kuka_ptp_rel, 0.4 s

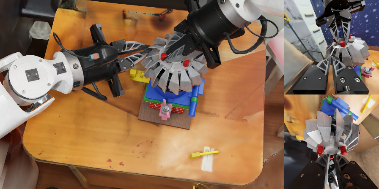R joints 13 -74 -64 -62 -94 23 -55, 471 -39 235, -15 65 -74, -97 -22 0, 10. L joints 40 -48 -7 -77 -36 -16 -18, 501 5 198, 40 -85 -33, -90 -30 -32, 3. Camera 95 19 924, 39 -1 -92, -2 -100 0

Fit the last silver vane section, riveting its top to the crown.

R: PTP_REL {A1 0.21, A2 0.04, A3 0.00, A4 -0.27, A5 0.00, A6 -0.07, A7 0.07}
R: GRIP(0.0)
L: PTP_REL {A1 0.10, A2 1.15, A3 -0.03, A4 -1.27, A5 -0.11, A6 -0.02, A7 0.19}
L: GRIP(7.0)
